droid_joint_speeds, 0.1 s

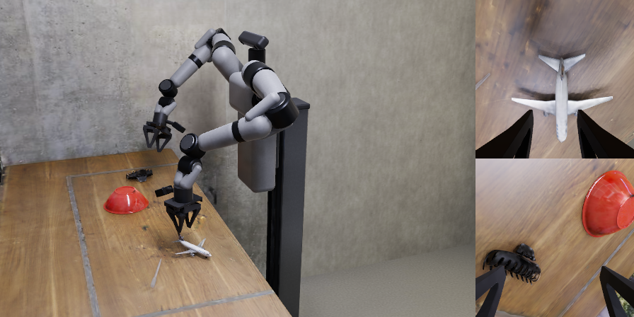R joints -54 103 -76 -120 -39 -30 -13, 338 -297 147, 33 38 -86, 57 65 50, 85. L joints -49 75 -66 -124 20 59 -39, 384 278 81, 2 -1 -100, -89 -45 -1, 38. Torso joints 706. Base. Camera 763 1706 836, -34 -88 -34, -93 36 0

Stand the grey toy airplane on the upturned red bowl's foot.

[-0.02, 0.01, 0.00, -0.01, 0.00, -0.02, -0.05, 0.05, 0.00, 0.00, -0.01, 0.02, 0.00, 0.00, -0.01, 0.55, 0.000, 0.000, 0.000, 0.00]
